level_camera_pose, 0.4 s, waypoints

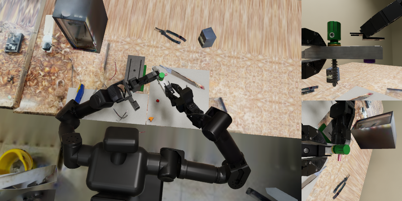R 101 1143 400, -44 50 75, 86 1 50, 28. L 36 1186 489, 89 4 46, -6 100 2, 26. Camera 1445, 0 96 28, 100 0 0
R525786350456550575586501550028 L509796372589504546494600502026

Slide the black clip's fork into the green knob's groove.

R524788350457551575587501549000 L509797373587503549495600504000
